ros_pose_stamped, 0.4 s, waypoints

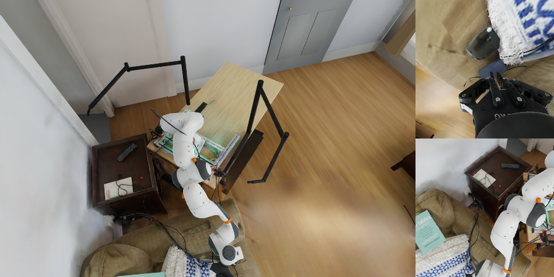R 412 605 66, 0 2 -100, 8 -100 -2, 13. Camera 583 586 1640, -46 -31 -83, -57 83 0
pose: {position: {x: 0.4117, y: 0.6047, z: 0.0663}, orientation: {x: -0.999, y: -0.039, z: -0.001, w: 0.011}}
gripper: {position: 0.0135}

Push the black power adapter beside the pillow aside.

pose: {position: {x: 0.4116, y: 0.6116, z: 0.0673}, orientation: {x: -0.960, y: 0.279, z: -0.004, w: 0.023}}
gripper: {position: 0.0502}
